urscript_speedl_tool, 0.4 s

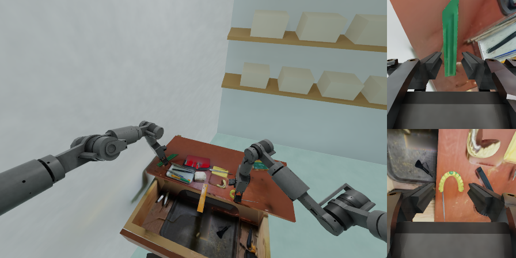R 222 879 401, 0 100 0, 18 0 98, 64. L -195 880 611, 11 99 13, 66 2 -76, 39. Base. Camera 1087, 0 70 71, 100 1 0

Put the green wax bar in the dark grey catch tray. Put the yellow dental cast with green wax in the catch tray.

speedl(in_tool([-0.002, 0.000, 0.011, 0.00, 0.00, 0.00]), a=5) # right
rq_move(30) # right
speedl(in_tool([-0.001, -0.001, 0.008, 0.00, 0.00, 0.00]), a=5) # left
rq_move(113) # left
set_base([0.000, 0.000, 0.000])
